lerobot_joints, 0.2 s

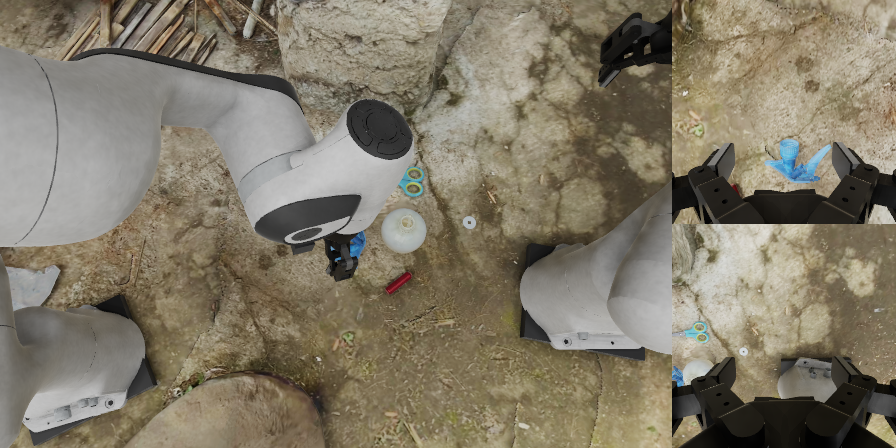R joints -27 -81 -31 -161 -31 82 9, 215 -418 335, 0 0 -100, -33 -94 0, 85. L joints -8 1 5 -144 0 133 142, 117 4 133, -5 19 -98, 99 17 -2, 85. Camera -81 11 853, 30 -4 -95, -13 -99 0
{"right_j1.pos": -27.1, "right_j2.pos": -81.4, "right_j3.pos": -31.2, "right_j4.pos": -160.8, "right_j5.pos": -31.1, "right_j6.pos": 81.9, "right_j7.pos": 9.0, "right_grip.pos": 100, "left_j1.pos": -8.5, "left_j2.pos": 1.2, "left_j3.pos": 5.0, "left_j4.pos": -143.6, "left_j5.pos": 0.0, "left_j6.pos": 133.2, "left_j7.pos": 141.5, "left_grip.pos": 100}

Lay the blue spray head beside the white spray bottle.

{"right_j1.pos": -27.1, "right_j2.pos": -81.4, "right_j3.pos": -31.2, "right_j4.pos": -160.8, "right_j5.pos": -31.1, "right_j6.pos": 81.9, "right_j7.pos": 9.0, "right_grip.pos": 100, "left_j1.pos": -8.5, "left_j2.pos": 0.3, "left_j3.pos": 5.1, "left_j4.pos": -144.1, "left_j5.pos": 1.7, "left_j6.pos": 132.5, "left_j7.pos": 140.2, "left_grip.pos": 100}
